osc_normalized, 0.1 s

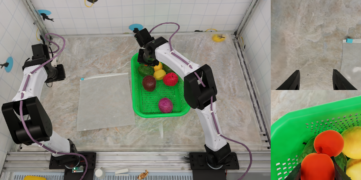R 469 -26 112, 43 11 -89, -11 -98 -17, 32. L 365 396 143, 44 11 -89, 23 -97 0, 34. Camera -177 -10 947, 50 4 -87, 1 -100 -4

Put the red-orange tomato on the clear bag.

[-0.053, 0.091, 0.075, -0.038, -0.080, 0.025, 0.82, 0.000, 0.000, 0.000, 0.000, 0.000, 0.000, 0.30]
